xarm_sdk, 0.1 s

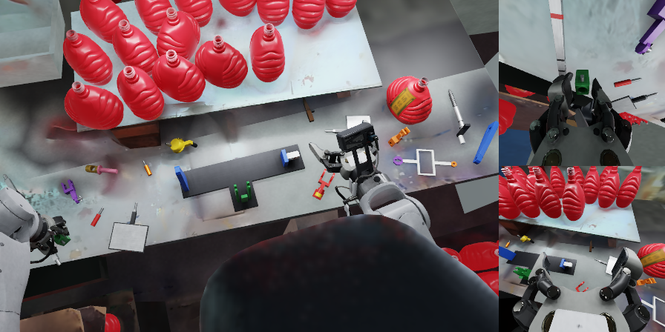R 458 -242 217, 96 14 -26, 14 -99 0, 121. L 430 459 34, -1 0 -100, 51 -86 0, 32. Camera 163 35 1042, 31 -8 -95, -26 -97 0
right.set_servo_cartesian([457.9, -242.1, 217.1, 179.5, -74.9, 8.6])
right.set_gripper_position(850)
left.set_servo_cartesian([429.9, 458.7, 33.6, -179.9, 0.5, 30.8])
left.set_gripper_position(225)

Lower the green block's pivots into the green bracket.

left.set_servo_cartesian([430.3, 460.6, 34.0, -179.8, 0.5, 30.7])
left.set_gripper_position(0)
